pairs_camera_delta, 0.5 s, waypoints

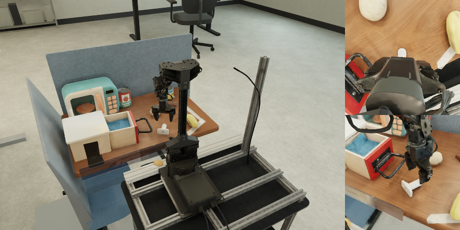R -34 13 1015, 0 80 60, 99 7 -8, 47. Camera 652, 0 -82 -57

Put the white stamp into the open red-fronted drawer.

position x=+0 y=+35 z=+22 rotation rx=-1.7 ry=+0.3 rz=-0.3 grip=-42
